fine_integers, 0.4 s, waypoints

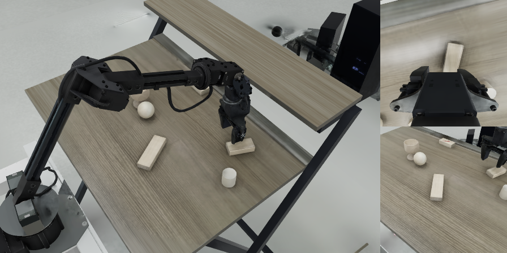R 432 -40 51, 5 -3 -100, -20 -98 2, 48. Camera 28 -466 657, 40 57 -72, 82 -57 0
43197,-4044,5123,30973,-3108,898,4816

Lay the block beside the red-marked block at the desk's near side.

44518,-5836,4504,30965,-5255,182,4761
